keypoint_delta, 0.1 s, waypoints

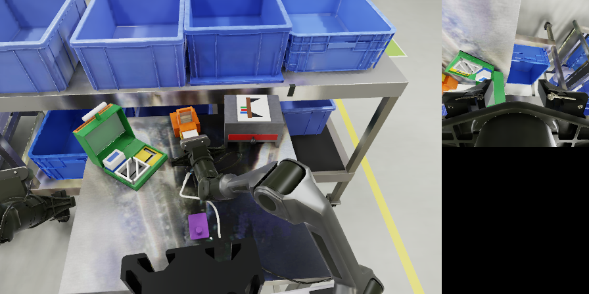R -85 685 613, -31 21 93, -95 0 -31, 20. L -388 579 330, -17 77 62, -97 0 -26, 73. Camera 739, 0 76 66, 100 0 0

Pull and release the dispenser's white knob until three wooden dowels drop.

R501502501481500494519500507 L499500500496500500505500501
